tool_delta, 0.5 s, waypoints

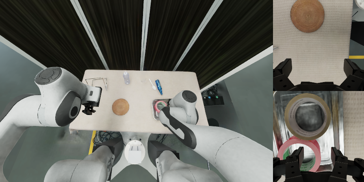R 251 756 144, 0 100 -1, -6 -1 -100, 46. L -248 558 146, 0 100 1, -5 1 -100, 85. Camera 864, 0 93 38, 100 0 0

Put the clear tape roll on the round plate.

R541518497501501497501
